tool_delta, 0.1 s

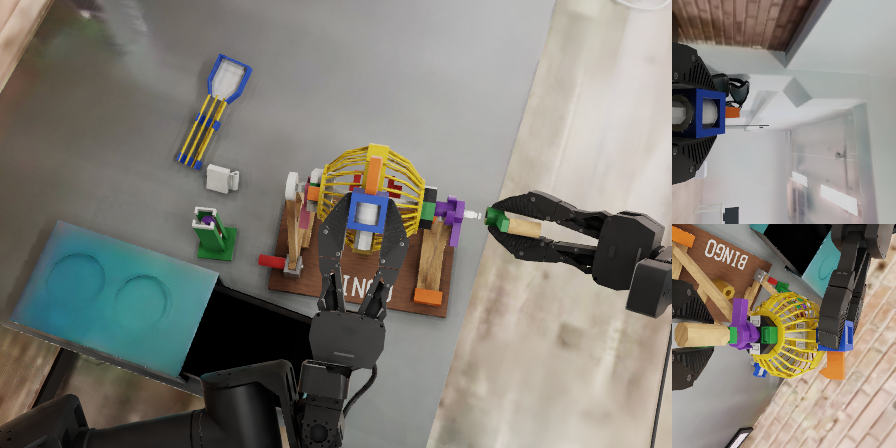R 203 804 291, -81 42 41, 14 -53 83, 22. L 36 732 279, 16 -29 94, 99 0 -17, 40. Camera 1013, 0 94 33, 100 0 0

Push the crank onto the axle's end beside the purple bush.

R502497500500499500478 L500500500500500500460
